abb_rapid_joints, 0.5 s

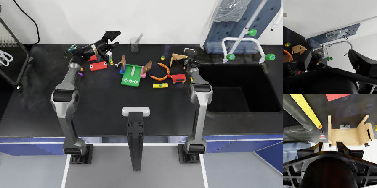R joints -3 133 -99 -29 13 37, 613 -362 93, 74 -17 -64, 24 97 1, 31. L joints -2 116 -101 84 -54 27, 532 96 370, 56 -83 -2, -22 -18 96, 86. Camera -199 -12 1038, 50 -2 -87, -1 -100 2
T_ROB_R: MoveAbsJ [-3.1,133.4,-98.6,-28.8,12.8,36.5], vmax, fine, tool0;
T_ROB_R: g_MoveTo 30.5;
T_ROB_L: MoveAbsJ [-2.0,116.1,-101.2,84.2,-53.8,27.4], vmax, fine, tool0;
T_ROB_L: g_MoveTo 86.0;

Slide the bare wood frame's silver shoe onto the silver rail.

T_ROB_R: MoveAbsJ [-3.3,139.4,-102.6,-33.2,11.2,41.0], vmax, fine, tool0;
T_ROB_R: g_MoveTo 29.9;
